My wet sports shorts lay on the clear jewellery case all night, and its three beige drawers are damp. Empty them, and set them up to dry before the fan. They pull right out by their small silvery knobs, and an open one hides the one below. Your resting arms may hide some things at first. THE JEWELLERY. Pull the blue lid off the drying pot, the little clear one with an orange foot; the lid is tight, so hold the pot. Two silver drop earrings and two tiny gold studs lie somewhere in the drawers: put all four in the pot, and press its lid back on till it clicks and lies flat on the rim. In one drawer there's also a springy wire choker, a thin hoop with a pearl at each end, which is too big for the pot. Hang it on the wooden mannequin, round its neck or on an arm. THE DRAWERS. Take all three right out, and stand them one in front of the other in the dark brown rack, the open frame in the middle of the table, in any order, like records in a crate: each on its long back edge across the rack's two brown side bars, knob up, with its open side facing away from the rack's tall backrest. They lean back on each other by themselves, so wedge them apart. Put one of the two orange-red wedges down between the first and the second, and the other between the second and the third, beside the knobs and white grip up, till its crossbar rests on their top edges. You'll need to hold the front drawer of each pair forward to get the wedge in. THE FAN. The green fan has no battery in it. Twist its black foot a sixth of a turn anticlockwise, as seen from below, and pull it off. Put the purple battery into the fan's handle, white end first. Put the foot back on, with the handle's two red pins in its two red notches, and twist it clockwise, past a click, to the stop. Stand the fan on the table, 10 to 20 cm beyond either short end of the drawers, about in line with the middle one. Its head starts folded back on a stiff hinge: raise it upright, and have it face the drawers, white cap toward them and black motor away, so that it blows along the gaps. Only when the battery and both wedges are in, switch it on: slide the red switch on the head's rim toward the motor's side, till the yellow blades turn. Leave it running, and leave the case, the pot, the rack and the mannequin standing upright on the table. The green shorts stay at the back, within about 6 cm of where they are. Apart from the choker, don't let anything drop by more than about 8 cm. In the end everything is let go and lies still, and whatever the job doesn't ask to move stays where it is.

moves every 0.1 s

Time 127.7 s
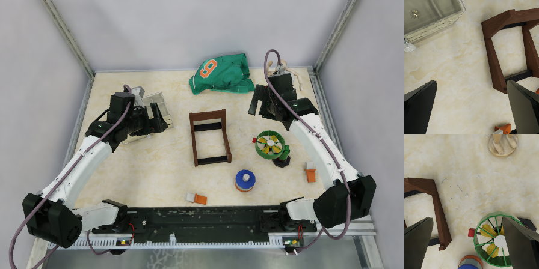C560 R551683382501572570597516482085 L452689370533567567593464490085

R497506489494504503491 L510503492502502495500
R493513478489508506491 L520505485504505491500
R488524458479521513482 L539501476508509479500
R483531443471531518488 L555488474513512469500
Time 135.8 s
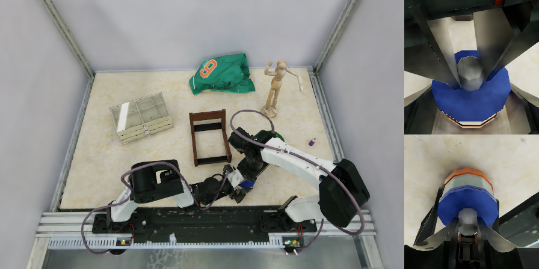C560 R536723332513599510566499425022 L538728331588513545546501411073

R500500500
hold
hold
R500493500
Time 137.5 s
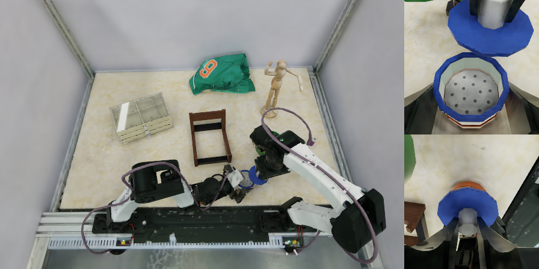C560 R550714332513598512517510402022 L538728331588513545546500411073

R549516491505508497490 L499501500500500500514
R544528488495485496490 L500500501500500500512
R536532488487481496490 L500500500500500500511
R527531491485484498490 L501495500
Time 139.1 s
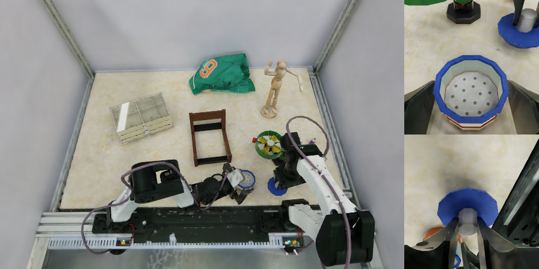C560 R567726325516599501522498402022 L538727331588512546546500411084

R500499502 L499504500
R500499502 L499504499
R500499502 L499504500
R500499501 L499504500
R500499501 L499504500
L499504500
L499503500
L499502500
hold
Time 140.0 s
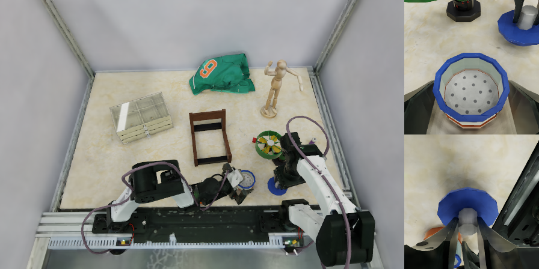C560 R567726325516599502522498402022 L538728331588512546546500411084

hold
R500505501 L491497495
R500512501 L481494490
R500517500 L475489488
R500521497 L479475490501499496500
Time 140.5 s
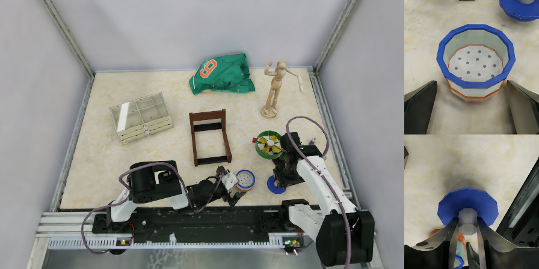C560 R567727327516599504522501402022 L530732329587519546547501411084

R500521494497501500490 L486469490502499494500
R500517495 L493471492502499493500
R500512496 L495474493502500494500
R500510495 L497475494502500493500
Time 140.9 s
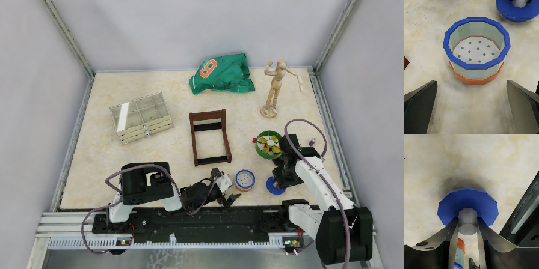C560 R567730327516599504522501402022 L525730327586519547547502412084

R500509494497500500490 L497475493502500493500
R500509492497500500490 L499474493502501493500
R501509491496500500490 L499473493502501493500
R501507492496500500490 L499473494501501492500
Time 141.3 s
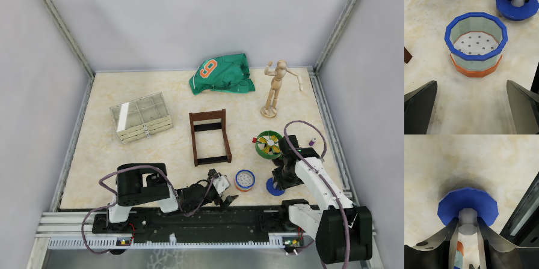C560 R567732326516599503522499402022 L523729325586519546547502412084

R500504496 L500474494501501493500
R500501498 L502478494501501493500
L504479496501501493500
R500500499500500500523 L505481497501501494500
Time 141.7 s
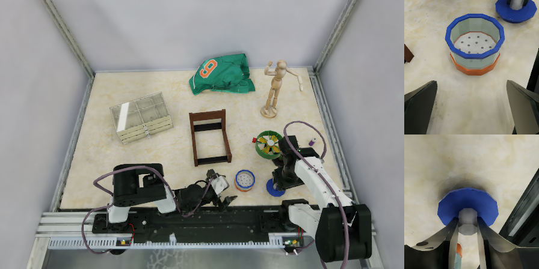C560 R567732326516599502521498402022 L522728325587519546546502411084

R500500499500500500523 L505480498501500493500
R500500499500500500522 L505480497501500493500
L505480498501500493500
L505481498501501494500
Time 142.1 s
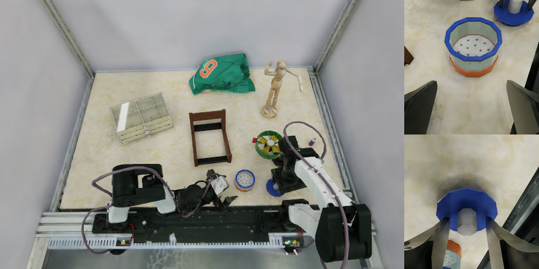C560 R567732326516599501521498402044 L522726324587517546546502411084

L504485499501500495500
L502492499
hold
hold
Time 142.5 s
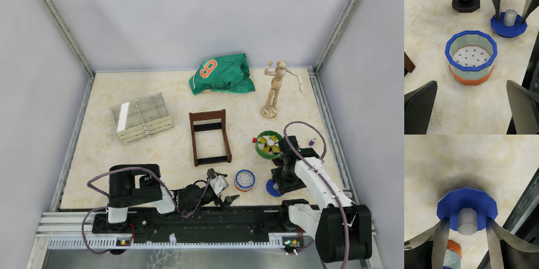C560 R567732326516599502521498402044 L523722324588513546546501411084

L500503501
L500503501
L500503501
L500503501
L500503501
L500503501
L500503501
L500503500
L500503500
L500503500
L500502501
hold
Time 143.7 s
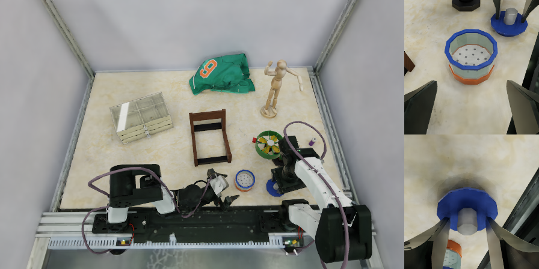C560 R567732326516599502521498402044 L523723324588513546546501411084

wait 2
R500490500 L496491500
R500479500 L491482501
R500468499499500500500 L485478502499501502500
R500460496498499500500 L480475501499501505500
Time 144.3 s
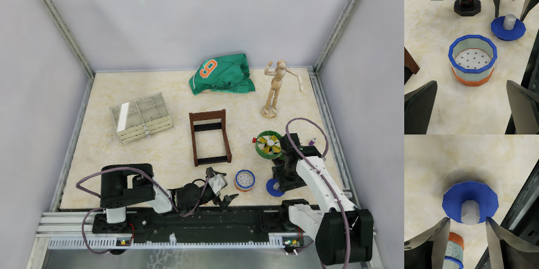C560 R567727327516599504521500402044 L521717324588512547547500412084

R490458491500487505496 L477479507497499506500
R480458487503475511500 L475487509496497508500
R469455487510464517492 L468497523491491510490
R461452489514457521494 L461504535487485512490
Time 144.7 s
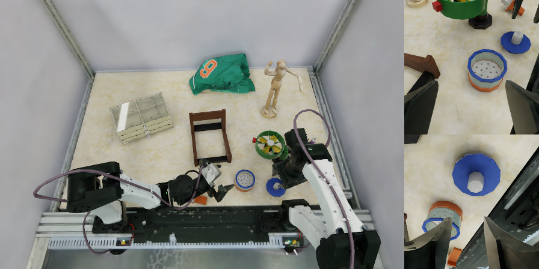C560 R562714326505599514538511408037 L515708330584513552553498415078

R456452495518457523492 L453505544485479514484
R452452500519458524500 L449501545485475515491
R450455511522461524492 L450496540485475514484
R449455520525464523494 L447494537485475513490
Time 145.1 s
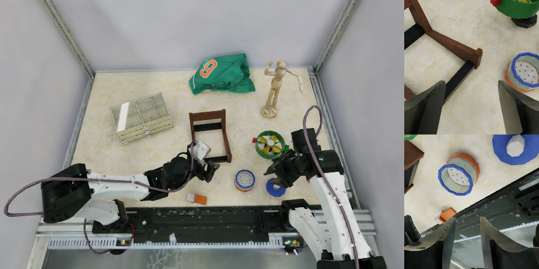C560 R551701326477593529562537431028 L503703345569526568571493430060

R446458533527467522491 L442498534483475512486
R444457543529469521494 L438501533482475511492
R441461553527470518492 L435502530483474511489
R440465560526472515495 L433502527483475512493
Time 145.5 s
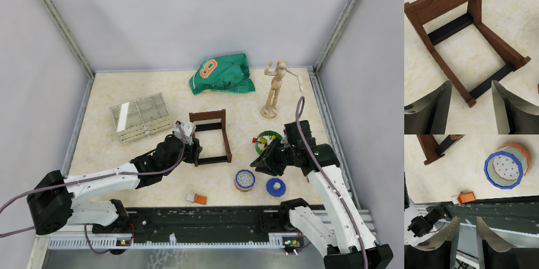C560 R536694334453581535569558458019 L487700358547541578588490453046

R437468563525472511489 L430502524485473514492
R434469562526472508492 L427501522486472516500
R434469563528473503493 L425501518487471519500
R435469564531475499500 L425501515487471521500
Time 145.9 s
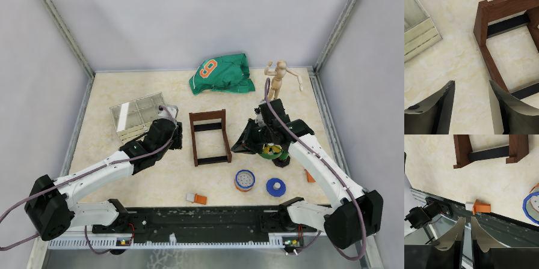C560 R519691350442576530575564484006 L468698368519553583598496480040

R435469565533477497493 L429508513485471518500
R436472565534478496495 L433514512484470513500
R435473565534480499500 L437522512483468503500
R435474565534482502500 L443525512483467495500
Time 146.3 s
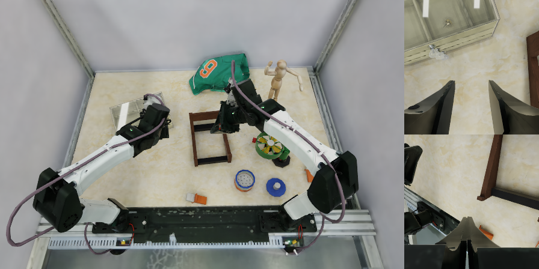C560 R500687366438571534578560516000 L449701375489564576599504511040

R434476565534484505500 L450523510486470493500
R433476566534485507500 L459520508488476493500
R431476565534486509500 L477513501491486495500
R430476564534486511500 L489506496494494497500
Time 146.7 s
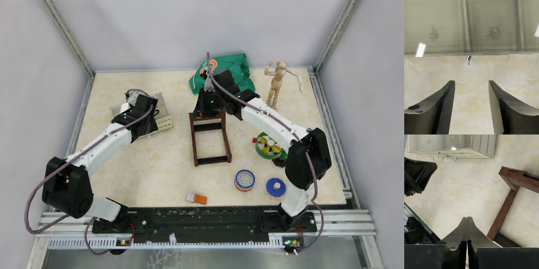C560 R482687383431561540573556540000 L436706380475572565594500535040

R429478560534487512500 L498502493496499499500
R428479557534487512500 L500500493497500499500
R427481550533488512500 L500500493497500500500
R427481545532488512500 L500500493497500500500
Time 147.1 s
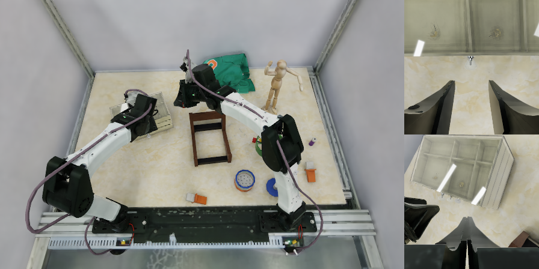C560 R464690399424547545565549559000 L436707380475573564593500536040

R436481535528490511500 L499499494
R446480527523492510500 L500498496
R464476516518494509500 L500498498
R477473509514496508500 L500498499
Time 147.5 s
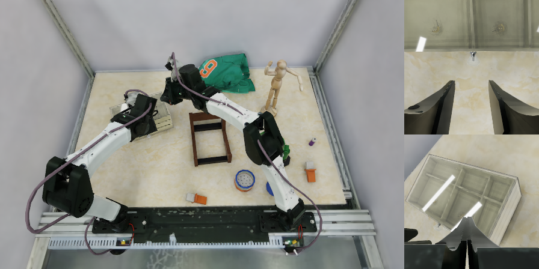C560 R452692407420538546559543569000 L436707378475574562593501536040

R485473504511497507500 L501498500
R487474503510497506500 L501498500
R487476502510497506500 L501498501
R487476502509497506500 L501498501
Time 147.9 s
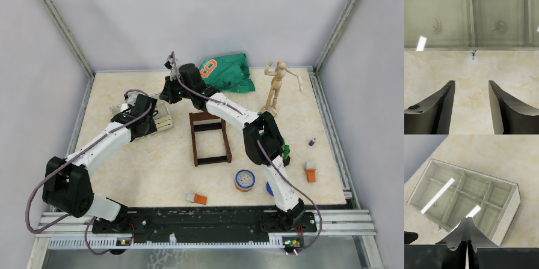C560 R451690407419535547558541570000 L436707378475574562593501536040

R488480501508497505500 L500498501
R491486500505498504500 L500498501
R495495500503498502500 L500498501
R498502500
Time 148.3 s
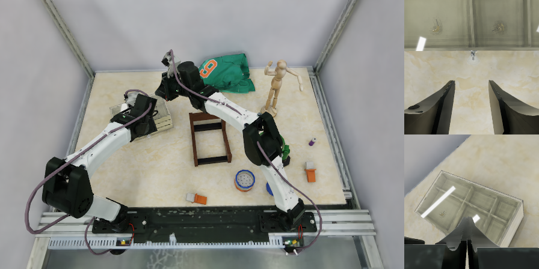C560 R448684408416528547555539574000 L436707378475574562593501536040

R500505500
R501505500
R501503500
R502501500
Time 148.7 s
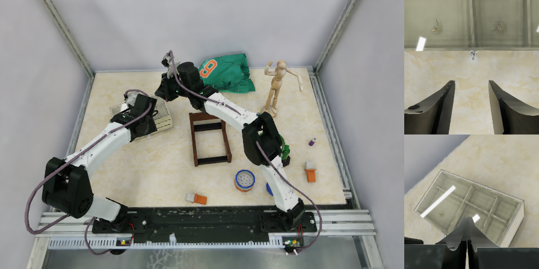C560 R448685408416528546554539575000 L436707378475574563593501536040

hold
R502501500
R502501500
R502501500
R502501500
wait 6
R499512499498500498507 L498509506500500500495
R497523499497500497500 L496517512500500500495
R495535498495499495500 L494525517499500500494
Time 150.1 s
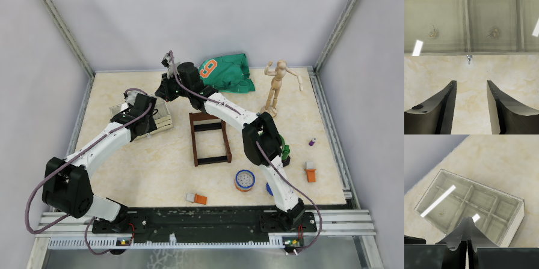C560 R448686407416529546554539574000 L437706381476572565593498536035

R492548497494499493500 L492535518497500501495
R490556496493499492500 L492534511495501502500
R489556494493498492500 L495526504495502502500
R491538493496498494500 L498516500497502501500
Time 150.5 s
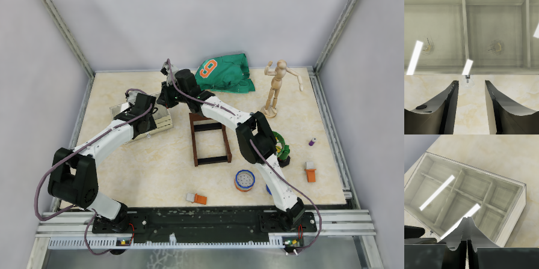C560 R447701407418538543556540572000 L435712385476572565593499537031

R492529495498499497500 L498513498497501501500
R493522497 L497514496496501501500
R494524498 L496515495495501501500
R495528499501499500500 L496514495496501501500
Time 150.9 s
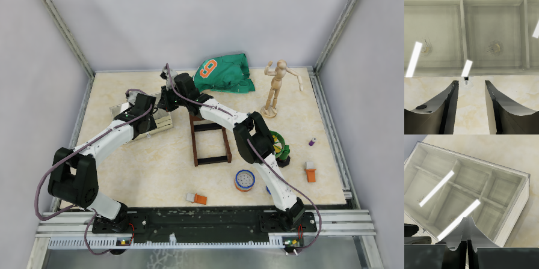C560 R446705407418539542557541572000 L435712386476572565593498536031

R495527499 L497511496496500501500
R496523499 L499506498
R498526498
R499529497
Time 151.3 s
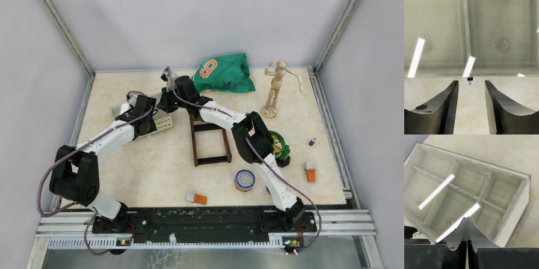C560 R445707407417536543555540573000 L435716385476574562593501536031

R500532496498500496500 L500497500
R502535496497500496500 L500497500
R503538496496500495500 L500497500
R503538496495500494500 L500497500
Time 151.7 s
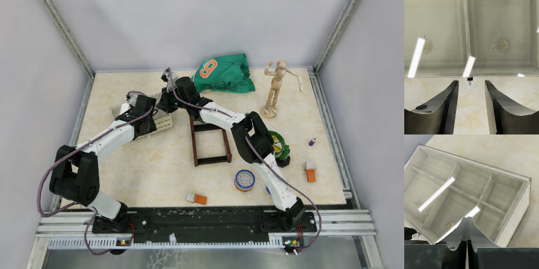C560 R445707407416534544554540574000 L435716385476574562593501536031

R503538495495500494500 L500497500501500500495
R503538495494500494500 L500498500501500500495
R503538495494500494500 L500498500501500500494
R504538495494500493500 L500497500501500500494
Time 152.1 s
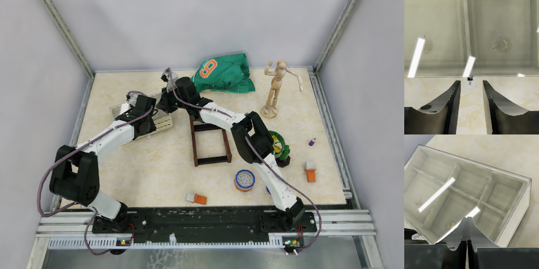C560 R445707408416533543554539574000 L435716385476574562593501536024

R504538495494500493500 L500498500501500500494
R504538495494500493500 L500498500501500500494
R504538495494500493500 L500498500501500500494
R505537494494501493500 L500498500501500500494
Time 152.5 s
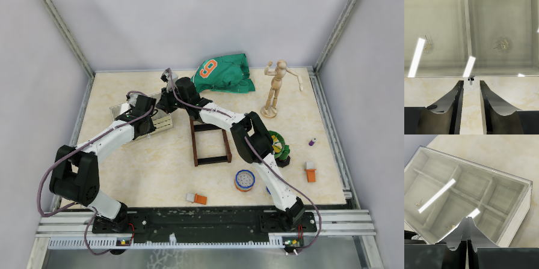C560 R444707408416532543553539575000 L435716384475574562593501536018

R506537494493501492500 L500498500501500500494
R506537493493501492500 L500498500501500500495
R506537493492500492500 L500498501501500500495
R506537493492500492500 L500498500501500500507
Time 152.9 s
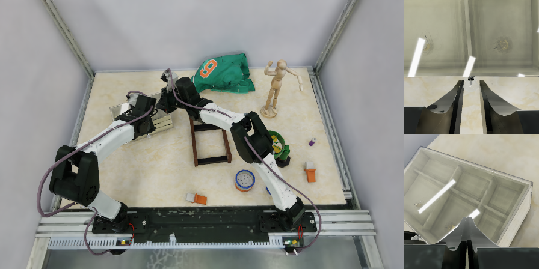C560 R444707408415531543553539575000 L435716384475574562593501536018

R506537493492500492500 L500498501
R506537493493501492500 L500498501
R506537494493501492500
R506537494492501492500
R506537493492501492500
R506537493492501492500
R506537493492500492500
R506537493492501492500 L502502494
R506537493492501492500 L505504487
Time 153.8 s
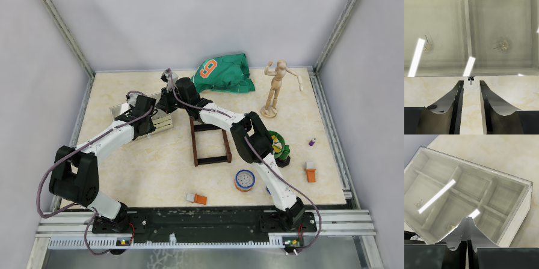C560 R444707408415531543553539575000 L435715384476574563593501536018

R506537493492501492500 L506504479500498500500
R506537493492501492500 L507504475500496500500
R506537493492501492500 L507504474500495500500
R506537493492501492500 L507505471499495500500
